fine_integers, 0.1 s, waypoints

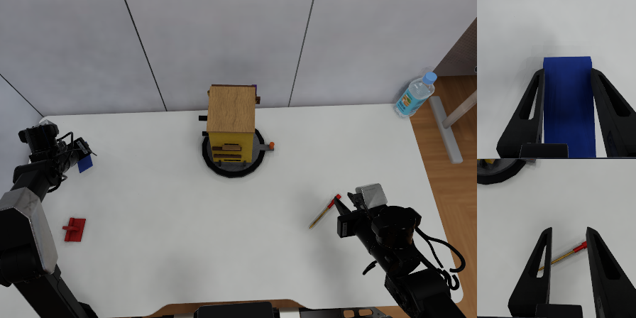R 286 -258 179, 82 20 -54, 23 -97 -1, 31. L 506 427 62, 65 6 -76, 38 -89 25, 41. Camera 72 -12 879, 42 -1 -91, -5 -100 -1
28576,-25845,17909,-26345,-3063,-14427,3082,50647,42719,6153,27665,7011,10389,4103

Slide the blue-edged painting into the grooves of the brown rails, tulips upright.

28536,-25879,17928,-26320,-3099,-14431,3210,47633,37190,7393,26148,7652,8485,0
